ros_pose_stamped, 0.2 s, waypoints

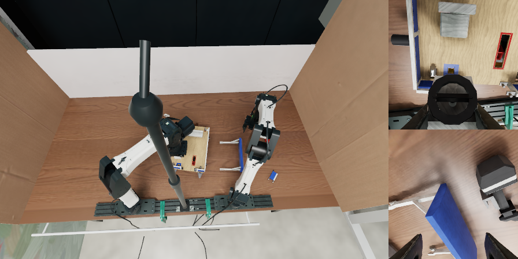R 344 -371 131, -11 11 -99, -47 -88 -5, 54. L 199 24 207, 2 -4 -100, -12 -99 4, 34. Camera -149 -35 1010, 51 -3 -86, -5 -100 0
right_pose: {position: {x: 0.3440, y: -0.3714, z: 0.1306}, orientation: {x: -0.968, y: 0.239, z: 0.067, w: 0.043}}
right_gripper: {position: 0.0537}
left_pose: {position: {x: 0.1988, y: 0.0241, z: 0.2068}, orientation: {x: 0.998, y: -0.060, z: 0.013, w: 0.021}}
left_gripper: {position: 0.0335}

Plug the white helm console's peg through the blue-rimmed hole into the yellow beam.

right_pose: {position: {x: 0.3554, y: -0.3905, z: 0.1171}, orientation: {x: -0.977, y: 0.194, z: 0.064, w: 0.058}}
right_gripper: {position: 0.0539}
left_pose: {position: {x: 0.1866, y: 0.0275, z: 0.1828}, orientation: {x: 0.997, y: -0.079, z: -0.003, w: -0.001}}
left_gripper: {position: 0.0000}
